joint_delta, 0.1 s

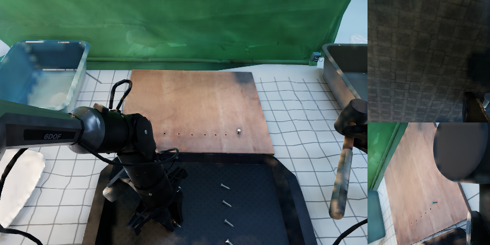R joints -35 92 -36 84 55 -57, 339 -318 124, 69 49 -53, -29 -48 -82, 19. L joints -35 107 -56 -31 48 -65, 206 56 19, -23 -30 -92, 80 -60 0, 16. Camera 0 47 531, 67 -3 -74, -1 -100 3

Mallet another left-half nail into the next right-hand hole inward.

R500500500500500500481 L498503498505494495495
